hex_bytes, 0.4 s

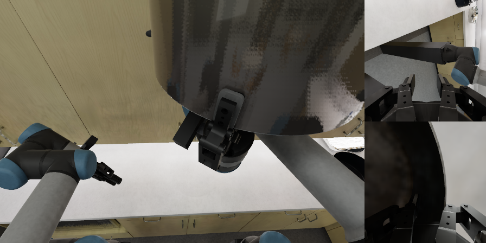R 52 107 133, -18 -93 -31, -49 36 -79, 17. L -233 624 272, 73 65 -21, 63 -76 -19, 36. Camera 1074, 1 75 67, 100 -2 0

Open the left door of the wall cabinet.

7C180F84776691D54DFFF8D98688ABABE79F9FD930
